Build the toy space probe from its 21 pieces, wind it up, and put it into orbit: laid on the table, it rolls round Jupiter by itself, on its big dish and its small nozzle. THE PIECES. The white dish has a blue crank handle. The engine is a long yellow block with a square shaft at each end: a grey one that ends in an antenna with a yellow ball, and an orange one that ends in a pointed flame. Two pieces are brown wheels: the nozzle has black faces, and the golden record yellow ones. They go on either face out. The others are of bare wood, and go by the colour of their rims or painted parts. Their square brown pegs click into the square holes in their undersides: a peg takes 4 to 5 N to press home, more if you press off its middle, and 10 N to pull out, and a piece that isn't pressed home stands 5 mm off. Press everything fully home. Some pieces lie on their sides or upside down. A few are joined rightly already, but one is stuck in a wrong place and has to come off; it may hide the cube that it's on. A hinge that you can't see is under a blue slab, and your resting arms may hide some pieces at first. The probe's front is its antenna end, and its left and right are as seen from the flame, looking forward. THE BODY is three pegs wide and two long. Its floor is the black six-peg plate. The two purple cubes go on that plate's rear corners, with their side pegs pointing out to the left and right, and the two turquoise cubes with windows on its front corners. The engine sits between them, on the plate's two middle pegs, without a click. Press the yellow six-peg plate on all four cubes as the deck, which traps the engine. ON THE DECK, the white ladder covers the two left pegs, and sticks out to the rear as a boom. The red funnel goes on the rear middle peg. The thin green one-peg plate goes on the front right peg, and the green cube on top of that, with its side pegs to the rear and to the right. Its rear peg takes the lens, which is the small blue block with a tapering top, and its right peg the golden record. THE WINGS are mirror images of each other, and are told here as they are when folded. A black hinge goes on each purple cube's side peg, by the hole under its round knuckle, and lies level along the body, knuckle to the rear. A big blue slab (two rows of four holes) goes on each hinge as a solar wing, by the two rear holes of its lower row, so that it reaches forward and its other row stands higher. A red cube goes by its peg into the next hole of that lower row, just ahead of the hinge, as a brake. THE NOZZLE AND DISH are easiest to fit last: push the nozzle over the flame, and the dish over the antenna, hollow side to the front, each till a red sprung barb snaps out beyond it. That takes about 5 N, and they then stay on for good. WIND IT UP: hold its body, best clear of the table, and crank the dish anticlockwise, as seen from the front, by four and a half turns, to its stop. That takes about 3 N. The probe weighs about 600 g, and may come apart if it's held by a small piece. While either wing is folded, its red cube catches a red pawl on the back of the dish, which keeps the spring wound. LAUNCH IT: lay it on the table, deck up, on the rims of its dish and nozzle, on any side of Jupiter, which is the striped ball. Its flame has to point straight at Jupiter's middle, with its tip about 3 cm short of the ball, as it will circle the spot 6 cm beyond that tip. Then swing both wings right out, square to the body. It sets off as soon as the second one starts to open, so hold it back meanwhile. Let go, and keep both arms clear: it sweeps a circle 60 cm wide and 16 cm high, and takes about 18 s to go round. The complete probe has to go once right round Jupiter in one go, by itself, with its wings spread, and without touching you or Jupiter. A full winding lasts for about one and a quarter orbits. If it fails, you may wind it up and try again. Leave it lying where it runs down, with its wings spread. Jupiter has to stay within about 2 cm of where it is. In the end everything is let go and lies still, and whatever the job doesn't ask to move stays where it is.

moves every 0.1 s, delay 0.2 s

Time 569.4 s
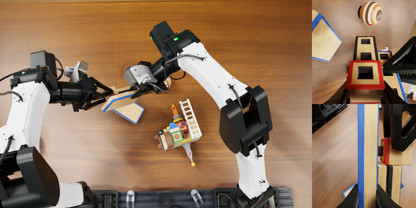C572 R478685317428556458447495584016 L463683317576562519556422529031

R498500504503500501490
R497501504503500502490
R496500503502500503490
R496498503501500504490
R496497502500500504490
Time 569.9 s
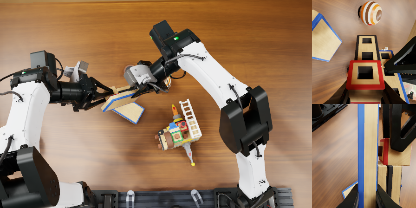C572 R478685318428556459446493584016 L463683317576562519556422529031

R495497502500500504490
R496498502501500503490
R497499503
R497500503
R496499503
R497499503
R497500503
R496499503
R496499503
R497500502
R498500502
L502500499
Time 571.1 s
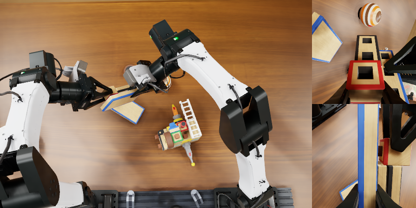C572 R478685318428556459446491584016 L462683318576562520556422529031

L503501498
L503501498
L503501498
L503501498
L499501501
R499500500500500500490 L495501503500500500490
L493501504
R500501498 L493501504
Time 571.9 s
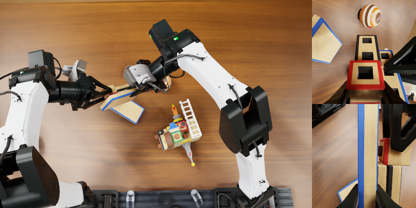C572 R477685319427556460446489584016 L462683318576562520556422528031

R501501498 L492501505
R501502498 L492500505501499502490
R501502497 L496500503
R501502498 L499500501
R501502498 L500500501
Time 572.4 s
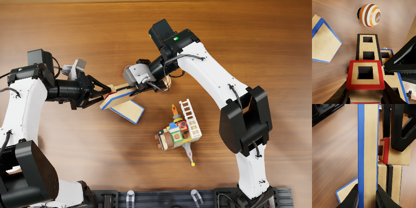C572 R477684319427556461446489583016 L461683318577561519555421529031

R501502498
R501502498
R501501498
R501501498
R501501498
R501501498
R501502498
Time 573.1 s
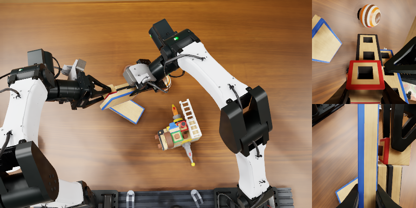C572 R477684319427556461446489584016 L461683318577561520555422530031

R501502498
R501502499
hold
hold
L500496503505501504490
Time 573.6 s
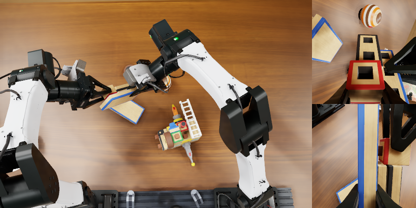C572 R477685319427555460446489584016 L461683318576562520555422530031

L501492505509502507490
L501493504507502506490
L501495502503501503490
L499501500499500500490
L499502499498499498490
L499502499498499497490
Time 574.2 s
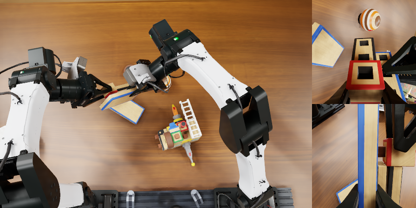C572 R477684319427555460446489584016 L462681319573565523561424523031

L499502499498499498490
L500501500498500498490
L500501500498500498490
hold
R499501502502500499490 L500501500498500498490
R498500504503500500490
R498500505504500501490
R497499507505500502490
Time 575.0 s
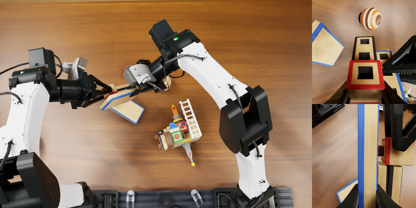C572 R477685319427555460446489584016 L462682318573565522560424524031

R497498506504500502490 L500498502
R496496505503500503490 L500498502
R496496505503500503490 L501498501
R495495505503500504490 L501497501
R496497505503500503490 L500498501
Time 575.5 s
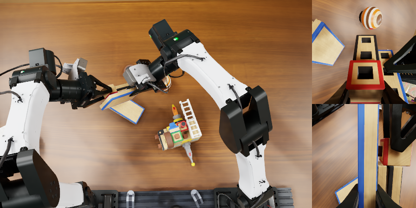C572 R477685319427556461446488583016 L462682318574564521559423525031

R499499503502500501490 L500498501
R500501504503500499490 L500498502
R501502505504501498490 L500498502
R501503505504501498490 L500498502
R501504505504501497490 L499498501
R501502504503500498490 L499499501
R500500503502500500490
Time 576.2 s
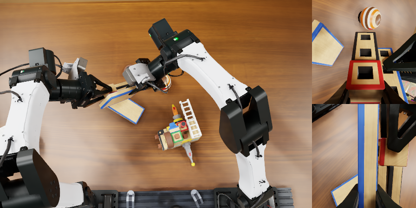C572 R476685320426556462446485583016 L462682319574564521559423525031

R500500503
R499500503
R499500502
R500501503
R500501503
R500501503
R500501503
R500501502
R500501502
R500501502
R500501502
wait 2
R501498506502501500490 L504501495
R501496509503502500490 L507502490500500498490
R501494512504503501490 L510504486499500497490
R501492514504503502490 L513504481496501496490
R502490514504503502490 L514504478494501496490
R502488516504504502490 L516504477493502495490
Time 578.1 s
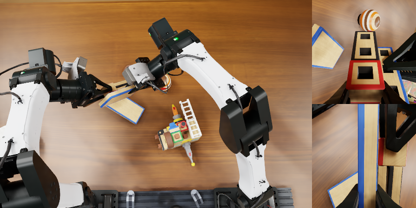C572 R476685322426556464447483583016 L462682319573564524560423522031

R502488515504504502490 L515504478493502495490
R502489515504504502490 L514504479493502495490
R502489515504504502490 L514504479493502495490
R502489515504504502490 L514504480493502495490
R502491511502503501490 L511503483495501496490
R502493508 L508502486496501497490
R501494506501502501490 L507502488497500498490
R502495506 L507502488497500498490
R501496503500501500490 L505501490498500499490
R501498501 L503501492499499499490
R501499499499500499490 L501500494500499500490
R501500497 L499500495500499501490
R501500497 L500500494
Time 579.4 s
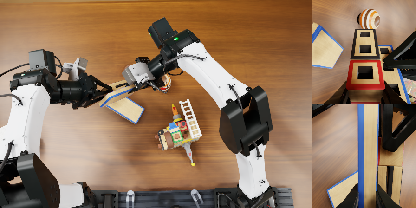C572 R476685322426556464447482583016 L462682319573564524560423521031

L500500494
L501500494
L501499494
L501500494
L501499494
L501500494
R501502499 L501502495
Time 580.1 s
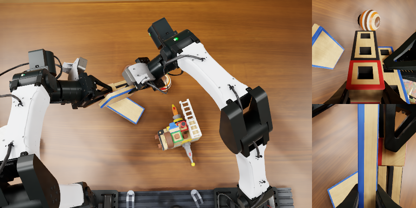C572 R476684321426557464446482582016 L462682319572564525561423521031

R501503500 L501504495
R500503501 L501503497
R500501501 L501502498
L501501498
L501501499
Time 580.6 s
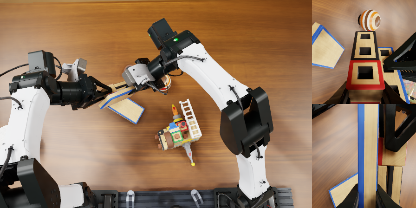C572 R476684320426557464446482582016 L462682318572564525561424521031

hold
hold
hold
R500498506500501501490 L504502495498501497490
R501495511502502502490 L507503491496503495490
R501492515503503503490 L509504489495503495490
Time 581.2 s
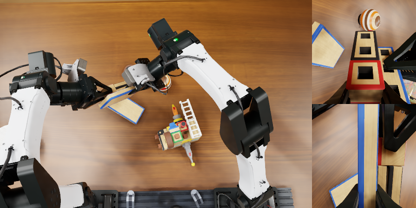C572 R476684320426557463446483583016 L462682318573564525560423521031

R501489519505504504490 L511504488494503495490
R501488522506504504490 L513505485493504495490
R502486524507504505490 L515506483492504494490
R501486524507504505490 L515506483492505494490
R501486524507504505490 L515506484492504494490
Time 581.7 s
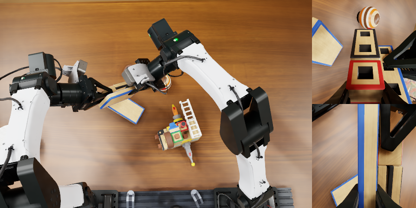C572 R476684320426557463447485583016 L463682317574563524558422523031

R501486524508504505490 L514506484493504495490
R501486524508504505490 L514506484492504495490
R501489519506503504490 L511505488494504496490
R501492515505502503490 L508503491496503497490
R500493513504501503490 L505503494497503498490
R500494513504501503490 L505503494497503498490
R500495511504501503490 L504502496498502499490
R500496509504500502490 L501501499500502499490
R500498506503500502490 L500501501501501500490
R499500504502499501490 L498500503502501501490
R499501503 L497500504
R499501503 L497500504
R499501503 L498500504
R499501503 L498500504
R499501503 L498500504
R499501503 L498500504
R499501503 L498499504
R499501503 L498499504
R499500503 L498499504
R499500502 L498499503
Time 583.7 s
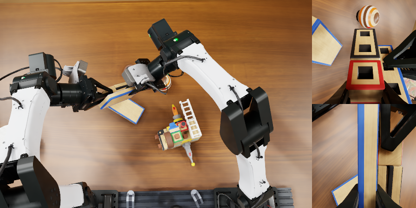C572 R476684320426557463447485583016 L463682317575562523558422522031

R500500502 L499499503
L499499502
L499499502
hold
hold
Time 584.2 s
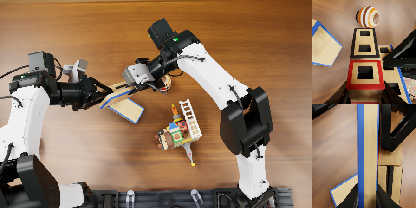C572 R476684321426557464446484583016 L463682317574562524559422521031

hold
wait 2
R500501500499500500523
R500501500499500500523
R500500499499500500515
R498500495
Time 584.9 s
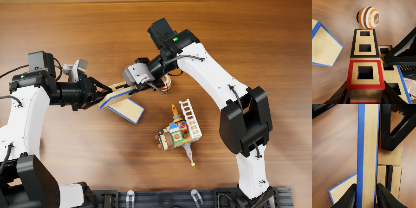C572 R476685322426557464447482583037 L462682317574563523559422521031

R497500494
R497500494
R508493501498501500500
R518487509498502501500
R526479516499503501500
R532475523500505502500
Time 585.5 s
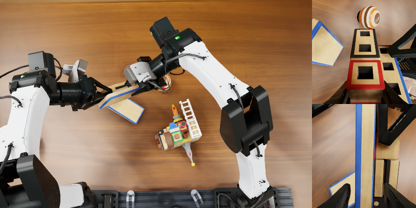C572 R478684322427557463447486583038 L462682317574563523560422521031

R524482518500504503500
R518488515497509502507
R516491513492514501507
R518493513488519499508
R520491510485521498505
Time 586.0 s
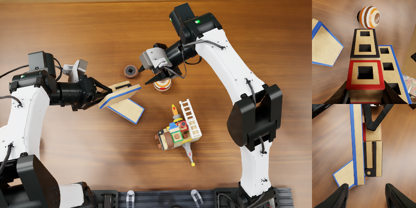C572 R488678331423556470456486588044 L462682317574563523560422521031

R519486508485522499507
R518484507485522500505
R519486506483522500507
R520488506482522501505
R521488506482522502507
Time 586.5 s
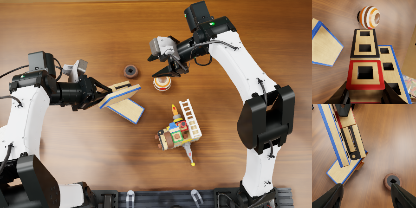C572 R495678338418554484481500598055 L462682317574563523559422521031

R523486505482523503505
R524485504482523504507
R524484503481523505505
R524485502481522506506
R524486501480522507500
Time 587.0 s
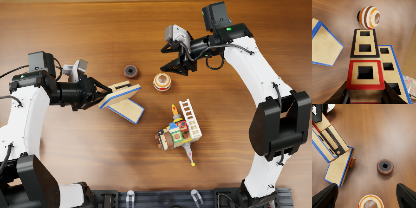C572 R503677345414551499509517598065 L462682317574563523559422522031

R524487500480521508506
R524486498480521509505
R524486497481521510507
R524486496481520510505
R523487494481519511506 L508497512502498504490
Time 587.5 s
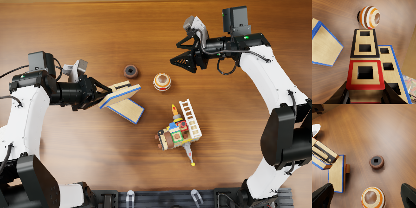C572 R513675349412545515533537587075 L462682317574563523559422522031

R522489493482518511505 L517494524504497508490
R516491492484514509500 L517494521502496509490
R515491491485512509500 L518498522501492508490
R515491492488511509500 L518502525502489508490
R517491491488512509500 L523504527503488508490
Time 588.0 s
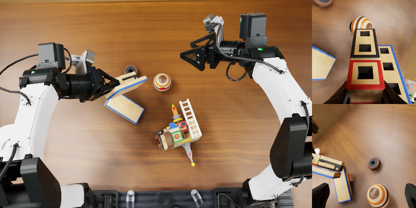C572 R520673351412540526545555570081 L469680326570565529563424515031

R512491491491509507500 L514506515499489507490
R511491490491509507500 L514508513499487504490
R513491491491509508500 L518508517501486502490
R516492490489511509500 L526509518502486501490
R512493491491508507500 L516515507497488501490
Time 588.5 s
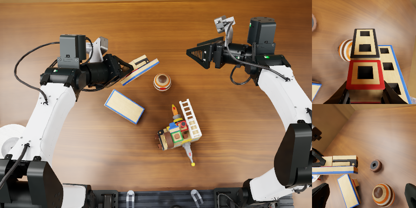C572 R525672350412535533548566558081 L480676337565562544564424511031

R512493489491509508500 L516515506498487499490
R513493489491509509500 L521514508500486497490
R516493488489511510500 L526511509501485495490
R517492488488511512500 L529510505500485492490
R518493487487512513500 L528511504499484489490
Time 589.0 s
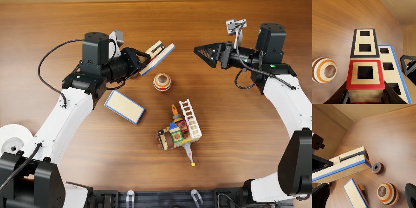C572 R531671350414531541548575545081 L494673343566551555557418507031

R515494487488510512500 L520515503497485491490
R516494485486511514500 L520516500496486489490
R517494484486512515500 L522515499497486486490
R514495485488510512500 L514518499495488490490
R514496484487510514500 L514520496493488488490
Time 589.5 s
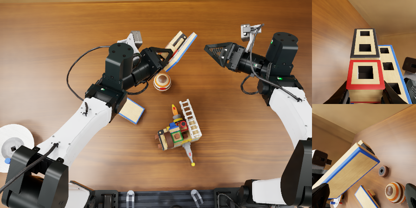C572 R538669348417524550541587528081 L509667343570530565538407502031

R516496483487511516500 L515517495496488485490
R518497480484512519500 L519516489496489482490
R517497479483512520500 L517521485493491481490
R511498483486508515500 L506524492491491488490
R509499485487507515500 L500526493491491489490
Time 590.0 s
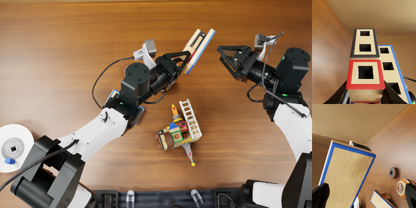C572 R544667343421516559527596511081 L521664338574507567512401498031

R509498485490507514500 L498523493493491489490
R509499484490507513500 L500523490493493489490
R507500486491506511500 L498526493492493493490
R501500493494504507500 L494524499493493497490
R497501497496503505500 L492521503494492500490
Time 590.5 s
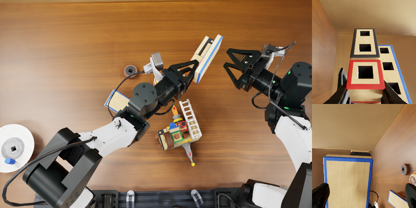C572 R547666340423511563512599498081 L526666332574496567494400501031

R495502500498503503500 L491518504495493501490
R495504502498503502500 L491517503496493502490
R493507503497503502500 L491517503496494502490
R494508504497503502500 L491517503497494502490
R496507503497504501500 L493514503497495502490
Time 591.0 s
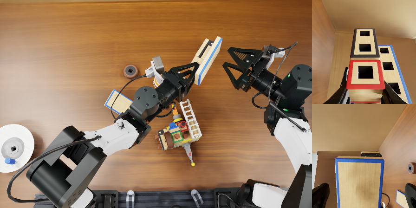C572 R546665340423508563508600497081 L525667332573497569492400504031

R499507502497504501500 L495509502498496502490
R500506501498503500500 L497503501
R500505500498503500500 L499502500
R500505500499503500500
R500505500499503500500
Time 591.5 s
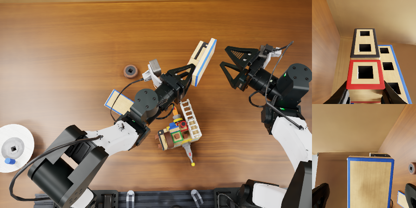C572 R545665341423508564507600495081 L523671333569500572493400506031

R500505499
R500504498
hold
hold
R500497499
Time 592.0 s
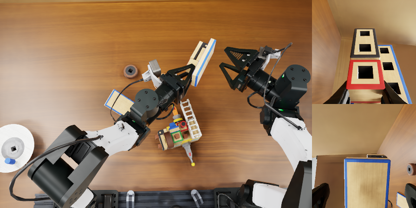C572 R545667341425510566507600493081 L523671333569500572494400507031

R500497499
R499497499
R499497499
R500498499
hold
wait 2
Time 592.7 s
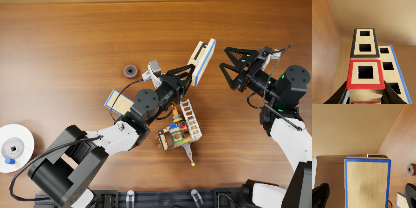C572 R545667341425509566507600494081 L523671333569500572494400507031

R493501505
R487502511
R489503511
R492505515497502501500
R493503518498502501500
R492500518
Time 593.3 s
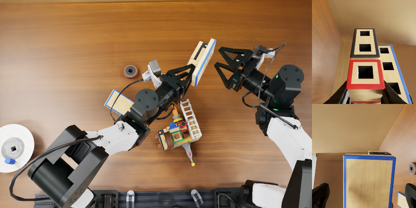C572 R541667342424509565507600494081 L523671333569500572494400506031

R494498518
R495495517
R495495517
R496496516501502501500
R496496516
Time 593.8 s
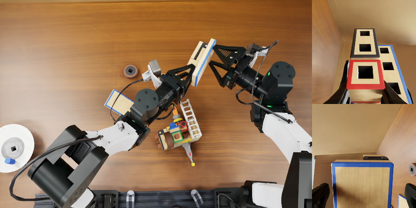C572 R537669344424510564506599492081 L523671333569500572494400506031

R495497516
R497497515
R499495513
R501495512
R500495511
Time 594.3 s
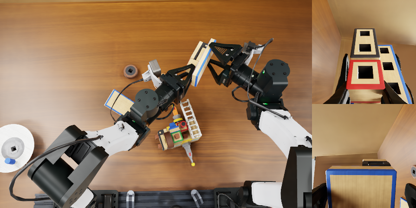C572 R535670346425510565506600492081 L523671333569500572494400506031

R500495510
R500496510
R500497508
R500499505
R500499502
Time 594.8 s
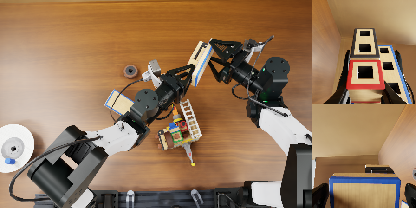C572 R536669349425509566506600493081 L523671333569500572494400506031

hold
hold
R500500500500500500471
R500500500500500500471
R500500500500500500486
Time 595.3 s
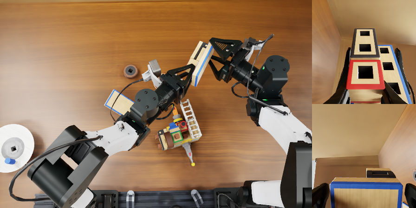C572 R536668349425509566506600493067 L523671333569500572494400506031

R500500500500500500490
R500500500500500500490
R500500500500500500490
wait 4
L500500500500500500523
L500500500500500500523
L500500500500500500514
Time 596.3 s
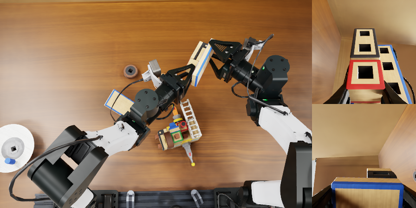C572 R536668349425509566506600493064 L523671333569500572494400506039

L500503501
L500503501
L500503501
L491498493501501500500
L482493486503502500500
L472495479502501503500
L465497479502500504500
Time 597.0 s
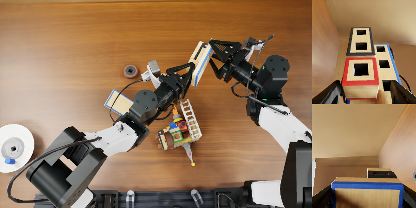C572 R536668349425509566506600493064 L522670330570499572493400505053

L470502484500499505500
L474499502500497508500
L475494518500495511500
L472484528502494512500
L482475524506496508500
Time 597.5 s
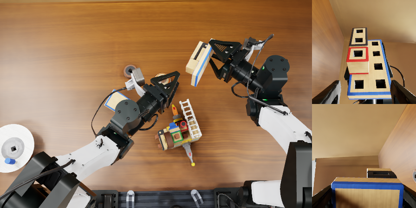C572 R536668349425509566506600493064 L509671326567508574503400508053

L480471524507496508500
L474478525503496511500
L467480528501494513500
L465479527503494513494
L464482524503495513494
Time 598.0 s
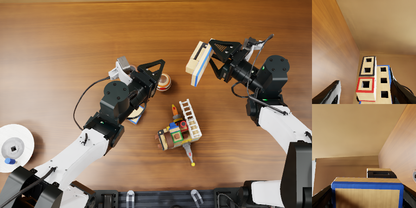C572 R536668349425509566506600493064 L498668335557521579518403513053

L461489522501495513500
L473489517502497509500
L473490515502498509500
L469494514500498510500
L461498515498496512500
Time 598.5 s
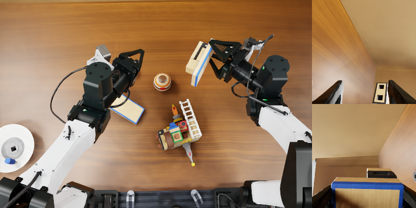C572 R536668349425509566506600493064 L484669341547533582532407519047

L471493513501498509500
L471493512501499508495
L466497510499499509495
L459500510497498510500
L471496510499499508500
